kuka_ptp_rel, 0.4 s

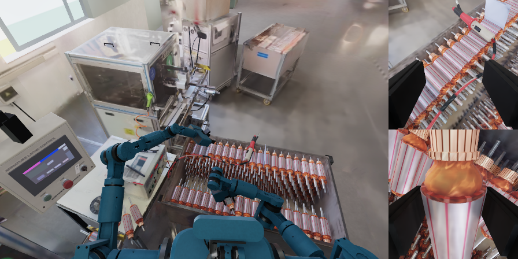R joints 154 -109 17 63 55 -117 60, 413 -101 64, -7 -30 -95, -27 93 -27, 47. L joints -22 86 55 -57 -10 -29 -117, 711 13 282, 39 -63 -67, -85 -53 1, 54. Camera -116 59 1202, 70 5 -71, 5 -100 -2

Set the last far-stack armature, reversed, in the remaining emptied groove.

R: PTP_REL {A1 -2.37, A2 -3.76, A3 -9.99, A4 -11.28, A5 -3.19, A6 5.25, A7 17.00}
R: GRIP(3.0)
L: GRIP(52.6)
